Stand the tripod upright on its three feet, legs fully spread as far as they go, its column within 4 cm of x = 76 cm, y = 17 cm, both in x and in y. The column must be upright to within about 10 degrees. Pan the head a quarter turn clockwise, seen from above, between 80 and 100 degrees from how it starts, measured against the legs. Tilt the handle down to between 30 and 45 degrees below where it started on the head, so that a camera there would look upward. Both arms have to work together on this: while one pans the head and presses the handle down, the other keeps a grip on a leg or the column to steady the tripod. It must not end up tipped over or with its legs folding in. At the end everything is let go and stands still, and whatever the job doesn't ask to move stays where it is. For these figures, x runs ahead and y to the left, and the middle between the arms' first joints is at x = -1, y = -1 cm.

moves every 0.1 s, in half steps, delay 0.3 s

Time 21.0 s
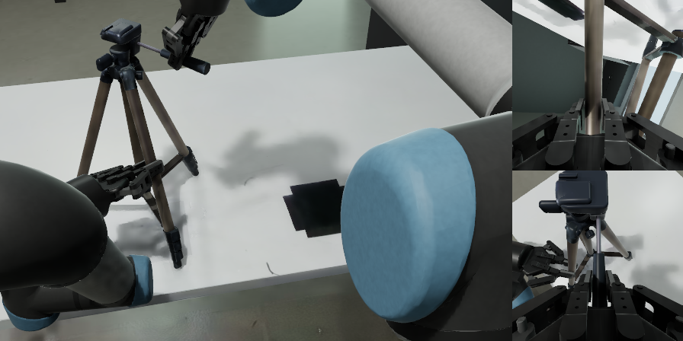C540 R472610451464591523553500585016 L458655441566511574427535559019

R485494469500536500490
R483494469500536500490
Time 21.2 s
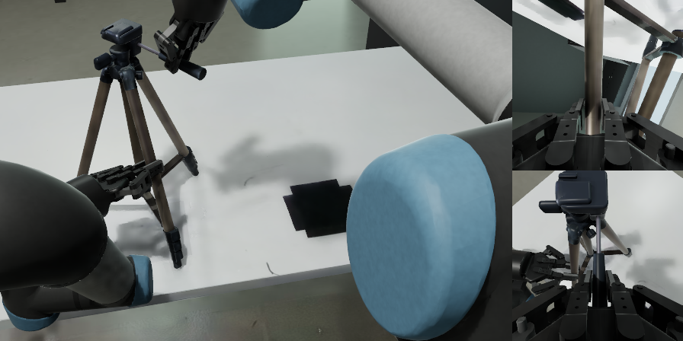C540 R471610448467591527562499579016 L458655441566511574427535559019

R483494469502536502490
R481494470502536502490
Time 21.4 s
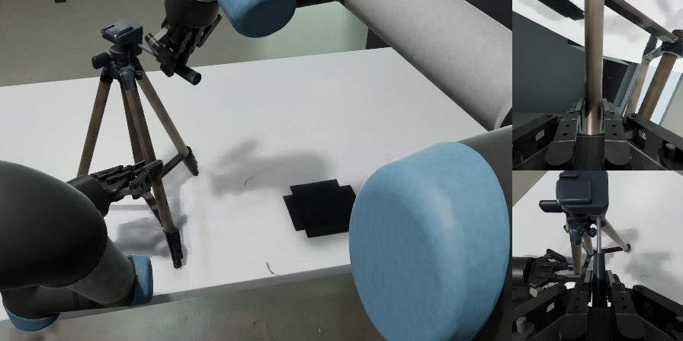C540 R470610446470591530570499571016 L458655441566511574427535559019

R480494472502536502490
R478496474500534500490
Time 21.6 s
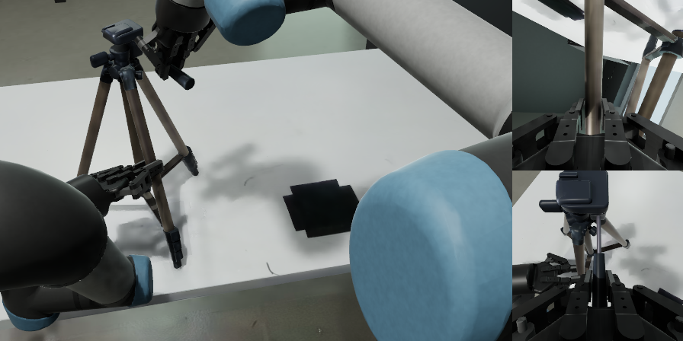C540 R468610443474591533578499563016 L458655441566511574427535559019

R478494476500534500490
R476496476500534500490
